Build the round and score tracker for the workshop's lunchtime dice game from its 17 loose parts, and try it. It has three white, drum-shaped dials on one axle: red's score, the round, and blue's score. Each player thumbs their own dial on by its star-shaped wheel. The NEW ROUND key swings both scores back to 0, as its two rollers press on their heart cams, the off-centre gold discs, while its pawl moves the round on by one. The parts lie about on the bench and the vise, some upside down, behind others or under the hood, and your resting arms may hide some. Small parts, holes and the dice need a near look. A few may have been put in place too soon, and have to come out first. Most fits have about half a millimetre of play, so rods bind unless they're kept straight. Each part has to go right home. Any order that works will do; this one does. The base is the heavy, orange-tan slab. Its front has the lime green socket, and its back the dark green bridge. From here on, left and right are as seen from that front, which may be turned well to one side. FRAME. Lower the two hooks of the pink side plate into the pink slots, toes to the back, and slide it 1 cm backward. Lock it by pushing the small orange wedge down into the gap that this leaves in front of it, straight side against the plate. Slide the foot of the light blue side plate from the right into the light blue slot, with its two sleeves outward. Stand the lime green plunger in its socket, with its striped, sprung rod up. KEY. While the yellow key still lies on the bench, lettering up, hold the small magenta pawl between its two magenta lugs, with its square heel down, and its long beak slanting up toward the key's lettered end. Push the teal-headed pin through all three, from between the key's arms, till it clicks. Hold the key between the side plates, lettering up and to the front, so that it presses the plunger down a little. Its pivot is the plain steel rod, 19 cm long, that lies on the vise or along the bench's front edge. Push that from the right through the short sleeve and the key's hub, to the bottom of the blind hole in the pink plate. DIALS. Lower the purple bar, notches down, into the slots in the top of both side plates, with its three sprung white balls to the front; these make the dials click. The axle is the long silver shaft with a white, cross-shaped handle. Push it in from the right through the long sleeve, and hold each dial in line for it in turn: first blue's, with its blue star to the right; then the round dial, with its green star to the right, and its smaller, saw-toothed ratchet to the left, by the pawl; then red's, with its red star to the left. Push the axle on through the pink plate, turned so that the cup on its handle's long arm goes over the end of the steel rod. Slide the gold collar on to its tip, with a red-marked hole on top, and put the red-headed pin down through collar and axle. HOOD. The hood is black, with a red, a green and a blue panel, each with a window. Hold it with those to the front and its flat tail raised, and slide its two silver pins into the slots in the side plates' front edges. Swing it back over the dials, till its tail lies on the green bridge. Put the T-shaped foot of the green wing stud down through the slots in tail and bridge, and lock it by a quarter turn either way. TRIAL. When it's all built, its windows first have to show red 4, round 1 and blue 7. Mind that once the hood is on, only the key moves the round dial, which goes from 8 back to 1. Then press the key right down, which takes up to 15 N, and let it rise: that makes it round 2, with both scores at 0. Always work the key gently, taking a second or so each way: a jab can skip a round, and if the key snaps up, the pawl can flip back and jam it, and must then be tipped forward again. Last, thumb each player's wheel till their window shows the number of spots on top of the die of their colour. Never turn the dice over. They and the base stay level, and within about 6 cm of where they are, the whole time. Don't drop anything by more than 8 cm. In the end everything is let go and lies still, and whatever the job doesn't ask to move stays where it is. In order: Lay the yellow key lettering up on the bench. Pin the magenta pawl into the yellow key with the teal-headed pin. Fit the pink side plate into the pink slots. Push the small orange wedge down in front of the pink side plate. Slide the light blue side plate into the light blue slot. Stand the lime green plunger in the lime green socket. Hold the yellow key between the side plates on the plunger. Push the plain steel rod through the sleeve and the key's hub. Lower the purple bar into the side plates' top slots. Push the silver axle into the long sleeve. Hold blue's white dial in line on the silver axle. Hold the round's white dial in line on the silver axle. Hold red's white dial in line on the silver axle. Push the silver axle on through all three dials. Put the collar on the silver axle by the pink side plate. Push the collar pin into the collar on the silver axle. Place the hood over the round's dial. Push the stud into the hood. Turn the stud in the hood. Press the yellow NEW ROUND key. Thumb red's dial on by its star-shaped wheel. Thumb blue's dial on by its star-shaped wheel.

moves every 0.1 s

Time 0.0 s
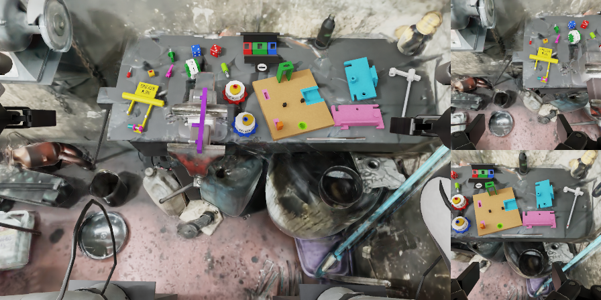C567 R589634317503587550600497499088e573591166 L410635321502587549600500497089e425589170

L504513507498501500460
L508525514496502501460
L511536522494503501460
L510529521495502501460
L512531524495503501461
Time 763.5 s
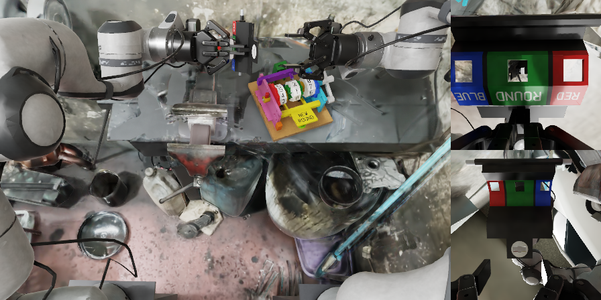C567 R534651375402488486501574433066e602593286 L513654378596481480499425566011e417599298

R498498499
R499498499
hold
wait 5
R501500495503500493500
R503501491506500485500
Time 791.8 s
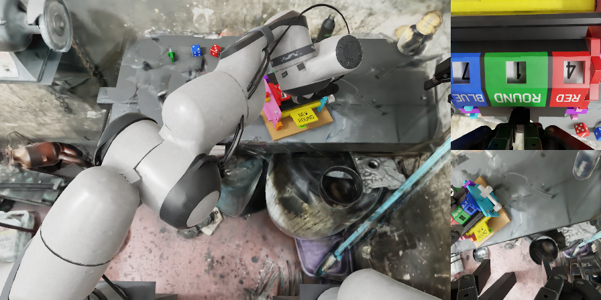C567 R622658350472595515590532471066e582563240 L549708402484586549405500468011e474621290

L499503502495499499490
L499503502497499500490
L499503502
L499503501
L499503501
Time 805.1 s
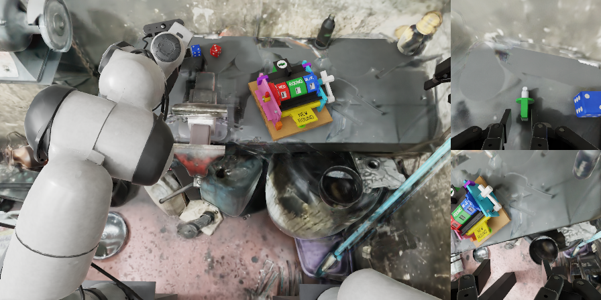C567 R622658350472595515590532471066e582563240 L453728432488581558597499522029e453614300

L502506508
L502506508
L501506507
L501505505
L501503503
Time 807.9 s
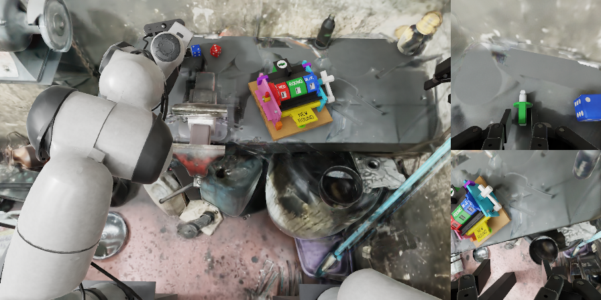C567 R622658350472595515590532471066e582563240 L453730433488581558598499521029e452616301

hold
L501501500500500499472
L501500500500500499472
L501500500500500499475
L501500500500500499485
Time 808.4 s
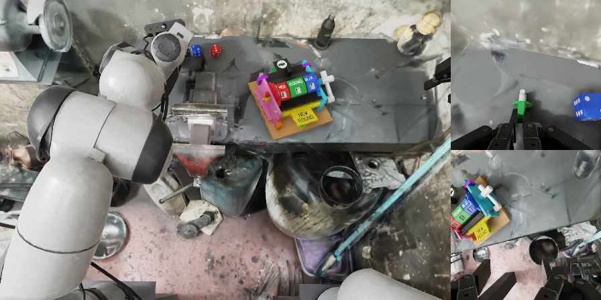C567 R622658350472595515590532471066e582563240 L453730433488581558598499521010e452616301

L500500500500500499491
L500500500500500499491
L499500501500500500491
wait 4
L501496501
L501492502
L501474502
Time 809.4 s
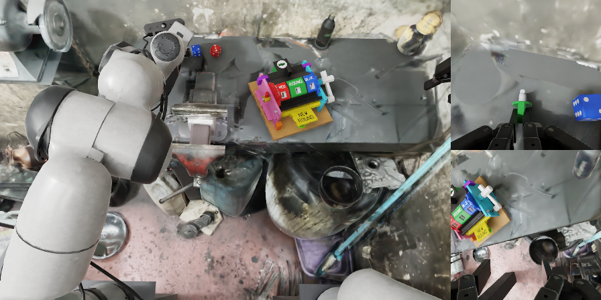C567 R622658350472595515590532471066e582563240 L453729433489581558598498521010e452615301

L500457501
L500462499
L499474496
L500490494
L500501494
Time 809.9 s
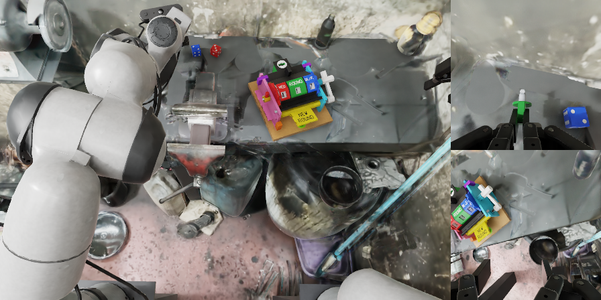C567 R622658350472595515590532471066e582563240 L453717434489580558598498521010e451609298

L501505495
L501503497
hold
L500498502
L499497503
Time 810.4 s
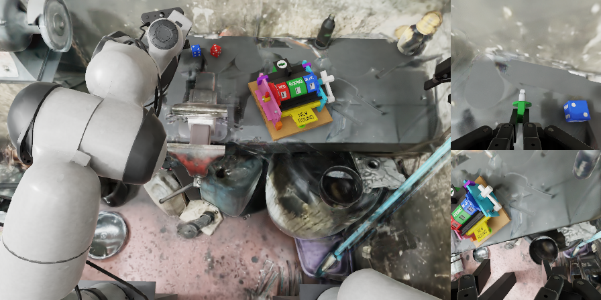C567 R622658350472595515590532471066e582563240 L454719433489581557598498521010e451609298

L498497503
L498497503
L499498503
L499498502
L500499502
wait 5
L503496496497495494491
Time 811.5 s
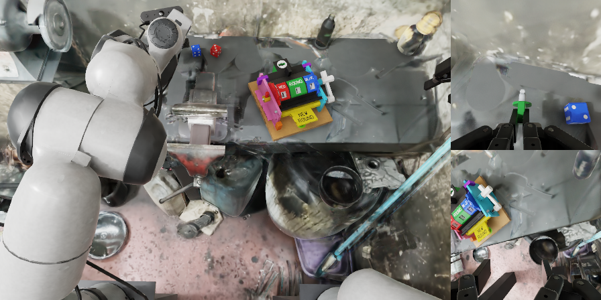C567 R622658350472595515590532471066e582563240 L453718433489581558598498521010e451608298

L506490492494491489491
L512486488491487485491
L516482486490486482491
L522480485489485480491
L526481484489485480491
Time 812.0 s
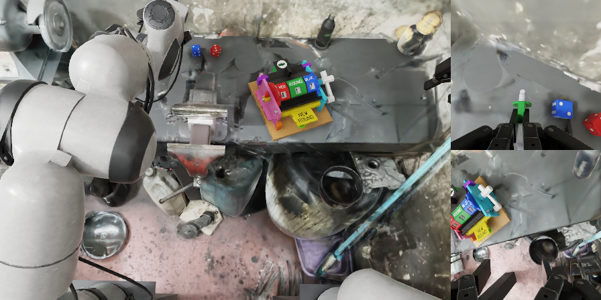C567 R622658350472595515590532471066e582563240 L458714430495588548591485538010e448603297

L530483484489485480491
L533484484489485480491
L537485484489484480491
L539485485489484480491
L542484486489484480491
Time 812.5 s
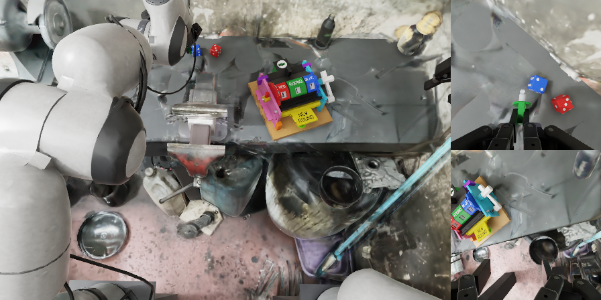C567 R622658350472595515590532471066e582563240 L472708424509593536576471558010e445599295

L543484486489484481491
L530488491492488486491
L530489492493489486491
L532490492492488485491
L526492493493490488491
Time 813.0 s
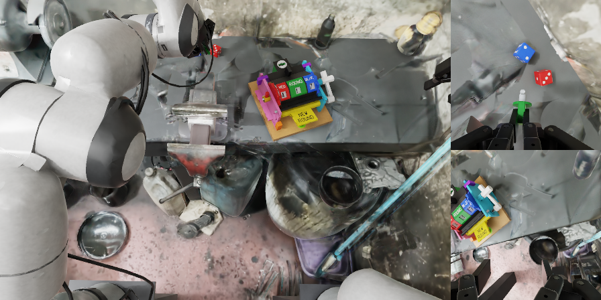C567 R622658350472595515590532471066e582563240 L486705419521593528560465572010e446598294

L530490493492489487491
L534489493492488486491
L528491495493489488491
R488506506500503500464 L527492496494490488491
R476512513499505500464 L526493496494490489491
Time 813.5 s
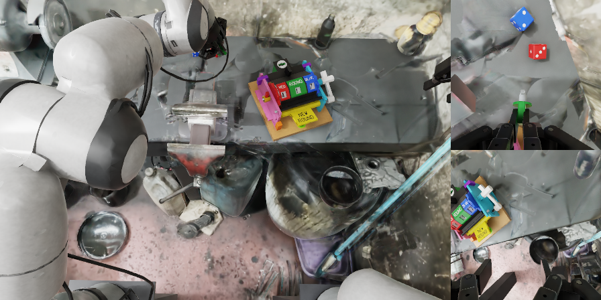C567 R621658350471595515590532471059e582563241 L499701416532592524545463581010e447598294

R466517520498508500466 L528493496493490488491
R471516519499507499477 L520495498494492491491
R472518523499510499487 L521496499494492490491
R473519526499514499500 L523496500494491489491
R472521530499517499500 L527497500494489488491
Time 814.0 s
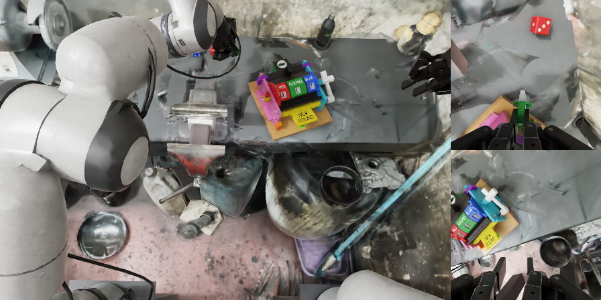C567 R610664357473595514587530460030e581564243 L509699413541589521532465588010e447598293

R478517524499513499500 L520499502495492491491
R479518527499514499500 L521500503495491491491
R480519530498516498500 L523500504494490490491
R479521534498518498500 L527500504494489488491
R476523539497518498500 L529500504494489487491
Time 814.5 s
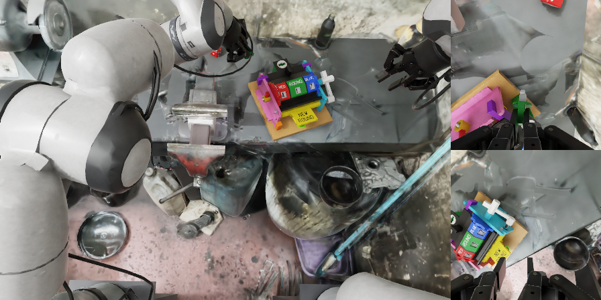C567 R601670366476596515578528444030e582565249 L520697410549585518518469593010e448599294

R476523543497519498500 L530501505494488487491
R479521544497519499500 L527501507494488487491
R479521545498519499500 L525502509494487487491
R479521546497520499500 L524503511495487487491
R481519542498518499500 L520503512496488489491
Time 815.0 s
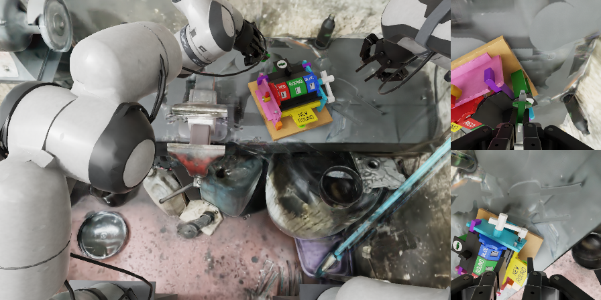C567 R592678379481597514563523426030e584569259 L532696407560578516502478597010e450601295

R477519541497520499500 L518504513496488489491
R474519541497521499500 L516504513496488489491
R478515535498518499500 L512504514497489491491
R476515532498518499500 L509504514498490492491
R477513527498517499500 L507504514498491493491
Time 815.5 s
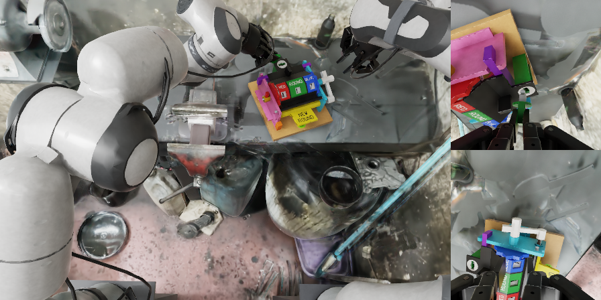C567 R582684389484598513545519413030e585574269 L539697407567572518491485598009e450604296

R478512524498516498500 L505504514499491494491
R481510521499513498500 L503504514499492495491
R489507516500509498500 L504504514499491494491
R496504512501505499500 L506505514498490492491
R501502509501503499500 L507506514497489491491
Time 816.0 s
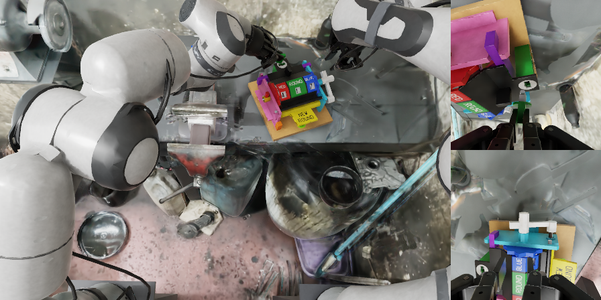C567 R576687394486598512535516408030e583576273 L543697407571568519483490598009e450605297

R502501508501502499500 L506507514497490492491
R501501507 L502507514498492494491
R500501506 L501506515498491494491
R499502505 L501506515498490493491
R499502504 L502506515498490493491
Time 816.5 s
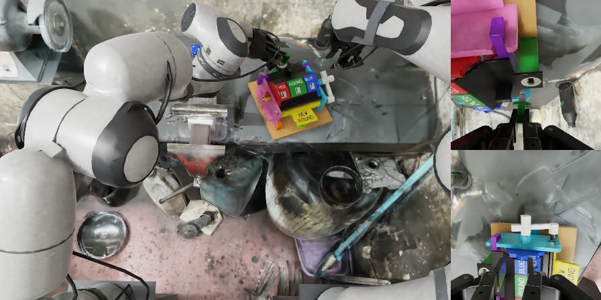C567 R577687395487598512534516407030e583577274 L547698407575563521475497597009e450608298

R499501503 L502507515497490493491
L499507515499492495491
L496506515500494497491
L494505514501495498491
L493503514502496499491
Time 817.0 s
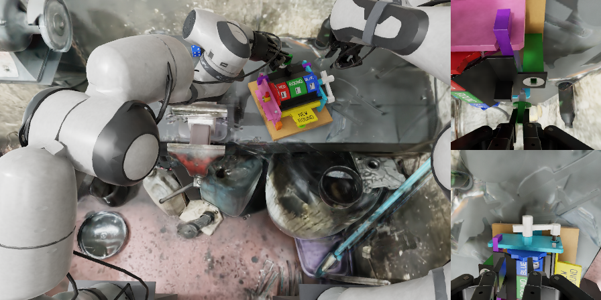C567 R577687396488598513533516407030e583577275 L549699408577560523471501596009e450610299

L493503513502496499491
L493503513502496500491
L494504510502497500491
L496504507
L499502503
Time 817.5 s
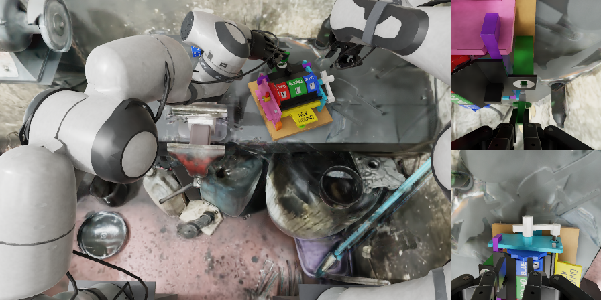C567 R577687396488598513533516407030e583577275 L547700411576559526467500594009e449611300

hold
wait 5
L499501499498500500491
L499501499
L499502499497500501491
L498503499496500501491
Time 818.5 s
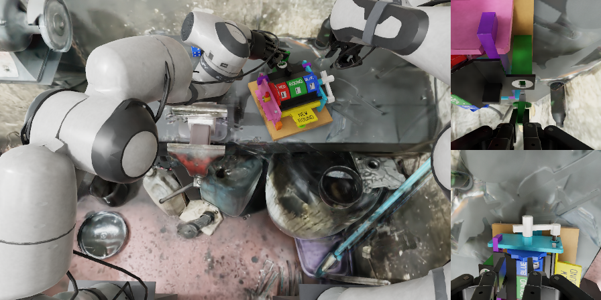C567 R577687396488598513533516407030e583577275 L547699411576559527467500594009e449611300

L498504499496500501491
L499505498496500501491
L500506498497501501491
L501506498497501501491
L501506498497501501491
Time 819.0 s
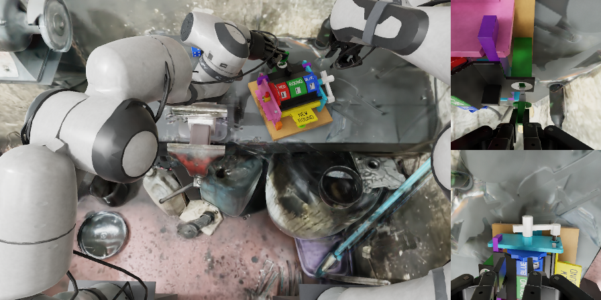C567 R577687396488598513533516407030e583577275 L546700411576559527466501594009e449612300

L501504498497501501491
L501503498
L501503498
L501503498
L501502499
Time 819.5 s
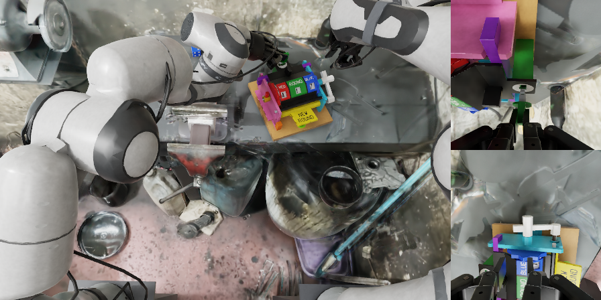C567 R577687396488598513534516407030e583577275 L547701411576560526466503594009e449612300

L501502499
hold
hold
hold
hold
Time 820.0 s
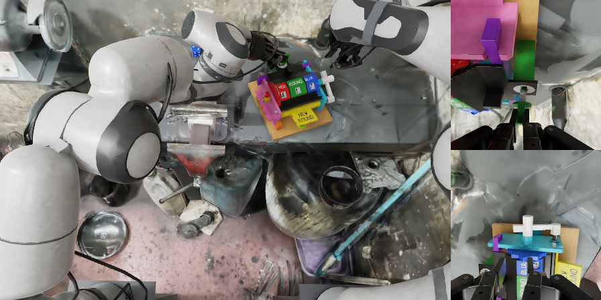C567 R577687396487598513534516407030e583577275 L547701411576561524467503594009e450612300

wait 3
L499500501
L498501501
L498502501
L499503501
L499504500
L500504500
L500504500
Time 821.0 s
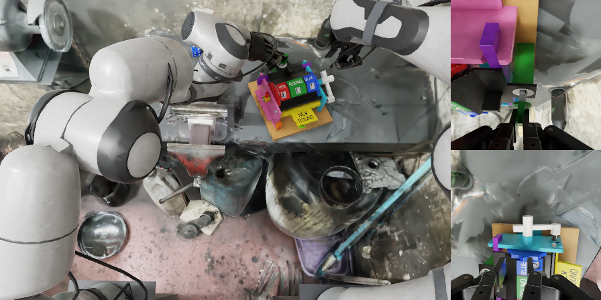C567 R577687396487598513533516407030e583577275 L546703411575561524467504594009e450613301

L500504501
L500505501
L500505501
L500506501
L500506501
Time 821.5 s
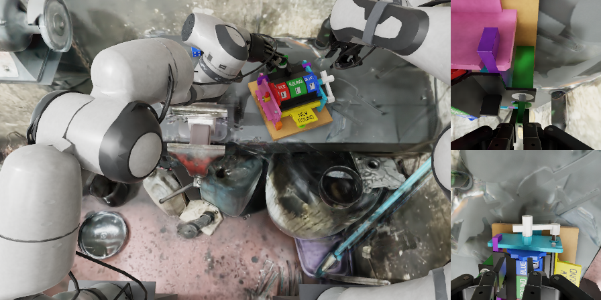C567 R577687395488598513533516407030e583577275 L546704411575561524466504594009e450614301

L500507500
L500508500
L500508500
L500507500
L500505500
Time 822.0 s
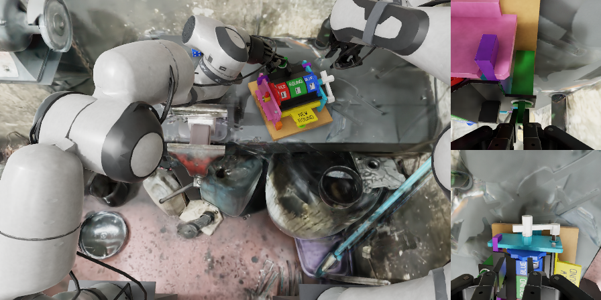C567 R577687395488598513533516407030e583577275 L546706411575561524466505594009e450615301

L500503500
L500503500
L500503500
L500502500
L500502500
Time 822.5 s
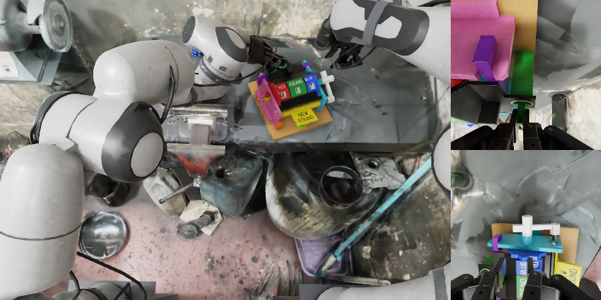C567 R577687395488598513533516407030e583577275 L546706411575561524467504594009e450615302

L500502500
L500502500
L500502500
L500502500
L500500500500500500491
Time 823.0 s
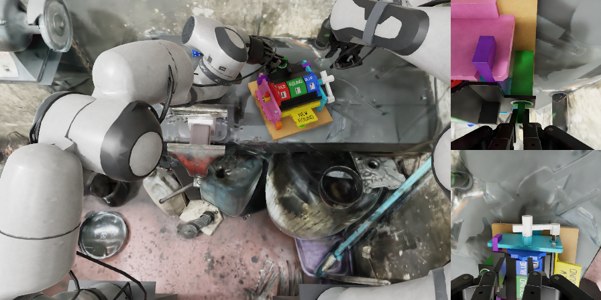C567 R577687395488598513533516407030e583577275 L546706411576561524468503595009e450616302

hold
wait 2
L500500500500500500517
L500500500500500500517
L500500500500500500517
L500498501500500500508
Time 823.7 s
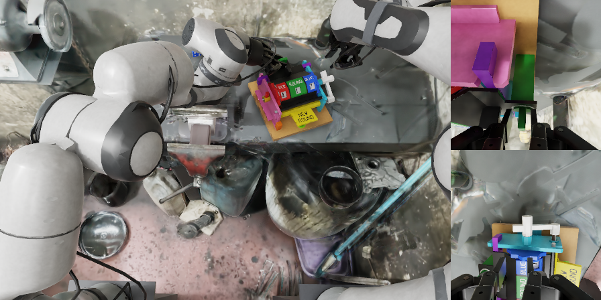C567 R577687395488598513534516407030e583577275 L546708410576561523468504595027e450616302

L500494502
L501493502
L500495501
L500496499
L500498498
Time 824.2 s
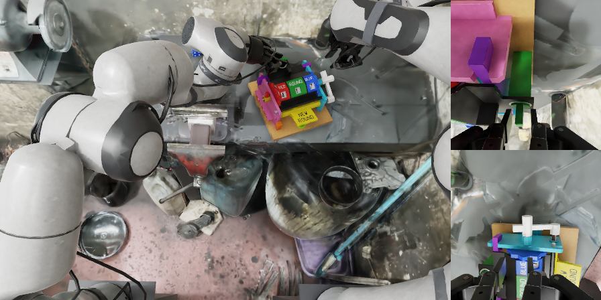C567 R577687395488598513534516407030e583577275 L546707411576560524468503595027e450616302

L500498498
L500499498
L499497497
L497496497
L488490494
L479484491
L469476487
L462469482499500501500
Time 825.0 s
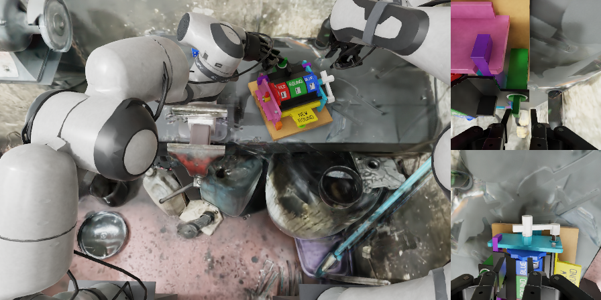C567 R577687395488598513534516407030e583577275 L542702412576560525466503594027e448612301

L459465478498501502500
L468472477498502502500
L467474474497502505500
L464477472496502507500
L459477471495502510500
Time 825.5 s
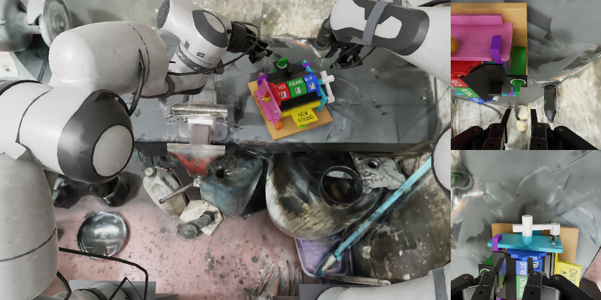C567 R577687395488598513534516407030e583577275 L532691409574563525466502594027e442599296

L464482475495502509500
R490501497 L461481475495501510500
R479503495 L459481474494501510500
R469504493 L456480472494501511500
R472503493 L463484476495501510500
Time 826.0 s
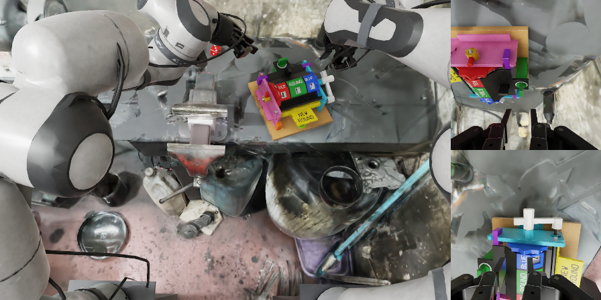C567 R572688395487598513535517408030e582577275 L519683404568570523467501594027e439589288

R470503495 L462482475495500510500
R470503498 L461482474495500510500
R468504500500503499500 L457481473494500511500
R474504500500503499500 L464485476495500509500
R474506505500503500500 L463483476495500509500
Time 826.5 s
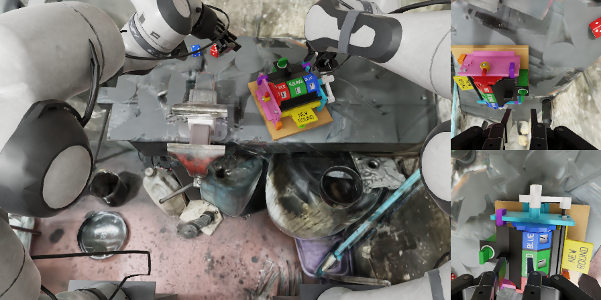C567 R561689394487598513536517408030e579577275 L507675400561577520467501594027e436581280

R474508510500503500500 L461483475495500509500
R471511515500504500500 L457481474495500510500
R475511516500503500500 L465485477496500509500
R477512523498503498500 L463484476496500509500
R479513529497503496500 L462484475495500509500
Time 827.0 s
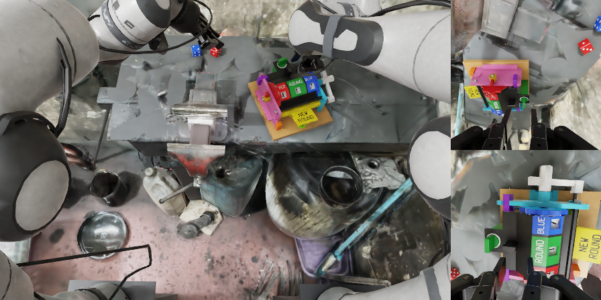C567 R552691396488598513536517408030e576579278 L495668395554582518467501594027e433575273

R479515534495504495500 L457482474495500510500
R483514528494504496500 L464485478496500508500
R488516530492504494500 L462484478496499509500
R493517533490504491500 L460484477496499509500
R495517536489504489500 L457483476495499510500
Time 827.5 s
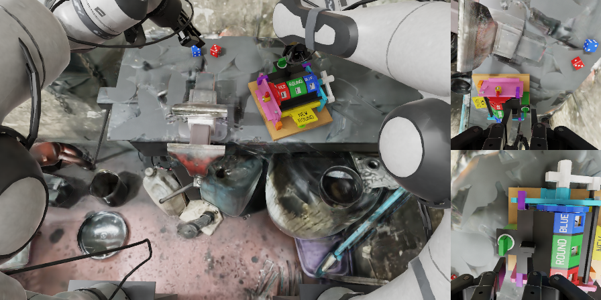C567 R548694404495600507536508407030e573587287 L482661390546587516467501594027e430571266

R494515533490504491500 L463485479496500508500
R495513526493503494500 L466487480496500508500
R497511518496503496500 L470490482496499507500
R499507511497503497500 L473492484496499507500
R500504506498503497500 L476493485497499506500
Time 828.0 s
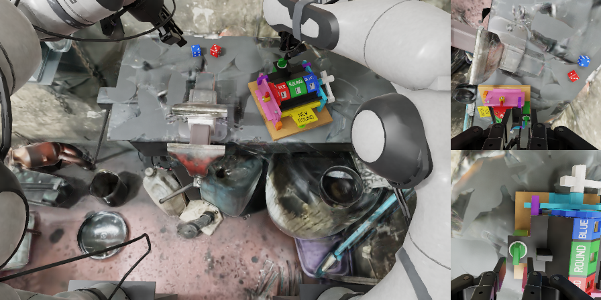C567 R547697410499600502536502407030e570597295 L472656386541590513467501594027e428568261

R499503504498503498500 L478494487497499506500
R499503502498503498500 L481496488497499505500
R498503503498503498500 L483496489498499505500
R499502503 L484497489498499505500
R499501503 L484497489498499505500
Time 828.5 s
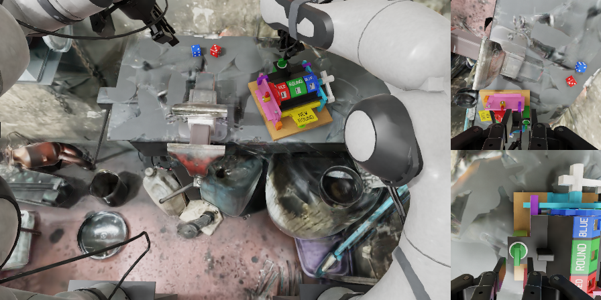C567 R546698411501600499534499406030e569599296 L468654384538592513467501594027e427568259

L483497489497499505500
L485498490497499504500
L488499492498499504500
L490500493498499503500
L492501493498500503500
